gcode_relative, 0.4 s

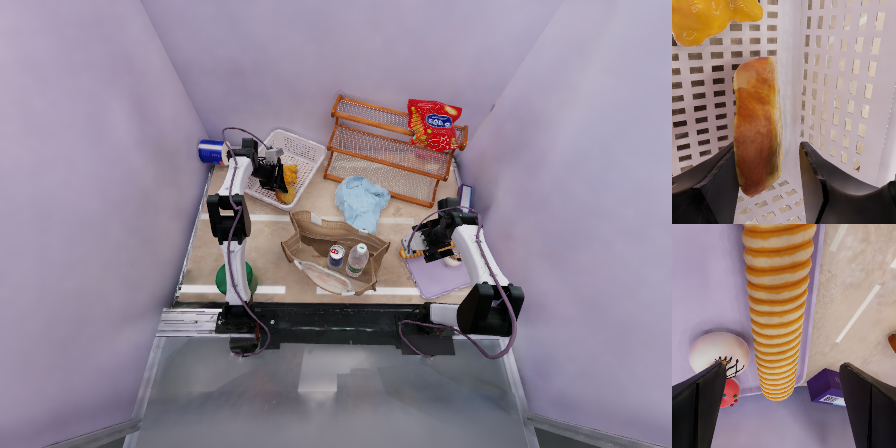R 267 -340 110, 15 5 -99, 93 32 16, 78. L 503 229 66, 24 -58 -78, -34 -80 49, 37. Camera -108 49 967, 45 -4 -89, 0 -100 5

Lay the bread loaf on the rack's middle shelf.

T1 G91 G1 X2.4 Y0.8 Z-32.8 A3.1 B1.4 C-0.9 S77.5
T2 G91 G1 X0.0 Y0.0 Z2.7 A0.0 B-0.5 C-0.5 S35.9
